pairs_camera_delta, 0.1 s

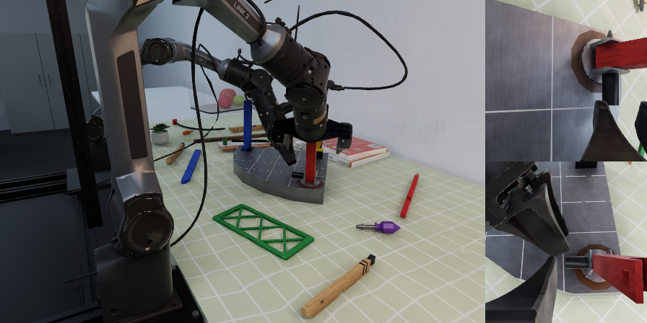R 146 -35 681, 22 40 89, 95 10 -28, 99. L 113 -8 765, 35 89 -29, -27 -20 -94, 23. Camera 337, 0 -94 -34

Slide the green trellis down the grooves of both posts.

R: position x=-7 y=-15 z=-26 rotation rx=+0.3 ry=-0.2 rz=+0.0 grip=+1 | L: position x=+0 y=+0 z=+0 rotation rx=+0.0 ry=-0.1 rz=+0.0
